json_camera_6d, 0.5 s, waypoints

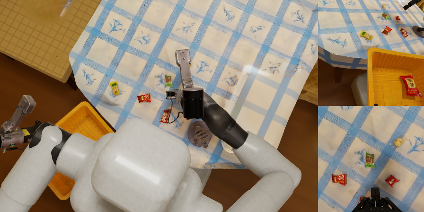R 59 -48 1337, -14 -16 98, 99 -7 13, 1. L -349 81 1342, 65 -10 75, 62 64 -45, 4. Camera 1400, 0 -17 -98
{"right": {"position": [0.059, -0.048, 1.337], "rotation": [-0.052, -0.984, -0.173, 0.989, -0.075, 0.129], "gripper": 0.001}, "left": {"position": [-0.349, 0.081, 1.342], "rotation": [0.440, -0.760, -0.479, 0.621, 0.642, -0.449], "gripper": 0.004}}

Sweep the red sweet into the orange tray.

{"right": {"position": [0.017, -0.038, 1.361], "rotation": [-0.111, -0.992, -0.058, 0.979, -0.119, 0.164], "gripper": 0.002}, "left": {"position": [-0.353, 0.097, 1.415], "rotation": [0.432, -0.764, -0.479, 0.625, 0.636, -0.452], "gripper": 0.000}}
